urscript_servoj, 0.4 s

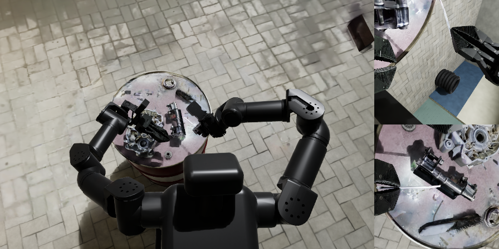R joints -96 -31 110 -114 -127 34 -48, 387 9 140, 30 25 -92, 70 -71 4, 4. L joints -43 49 -60 -71 38 5 -92, 338 157 110, -48 -80 -36, -84 30 45, 7. Camera -19 53 1298, 34 0 -94, -1 -100 -1
servoj([-1.6761, -0.5430, 1.9146, -1.9972, -2.2126, 0.5942, -0.8353]) # right
rq_move(245) # right
servoj([-0.7468, 0.8473, -1.0534, -1.2422, 0.6654, 0.0830, -1.6125]) # left
rq_move(236) # left

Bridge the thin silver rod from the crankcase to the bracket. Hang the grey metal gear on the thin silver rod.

servoj([-1.6767, -0.5437, 1.9136, -1.9977, -2.2119, 0.5941, -0.8345]) # right
rq_move(255) # right
servoj([-0.7387, 0.9668, -1.0899, -1.4854, 0.4630, 0.0039, -1.4508]) # left
rq_move(78) # left
